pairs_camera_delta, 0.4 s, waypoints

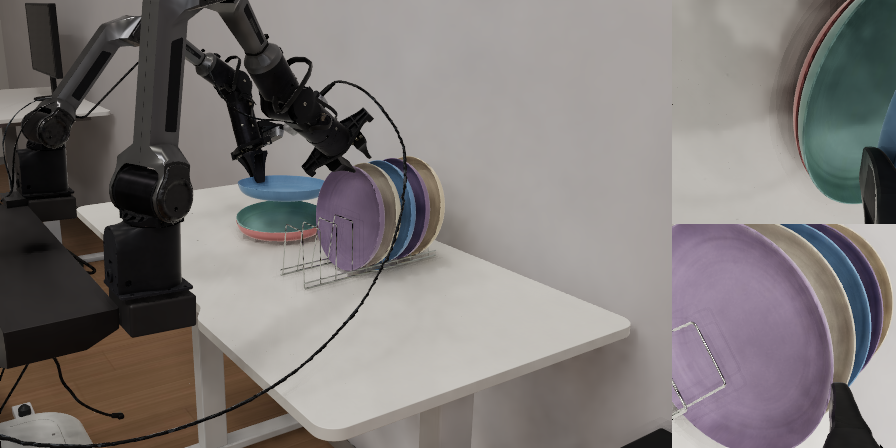R 37 -115 1307, 51 32 80, 73 -66 -19, 29. L -177 -106 1699, 25 97 -3, 60 -18 -78, 3. Camera 498, 0 -96 -29

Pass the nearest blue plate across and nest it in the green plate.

R: position x=-2 y=+16 z=-1 rotation rx=-1.9 ry=-0.4 rz=+1.3 grip=+1 | L: position x=-3 y=+2 z=-1 rotation rx=-0.1 ry=-0.4 rz=+1.1 grip=-3
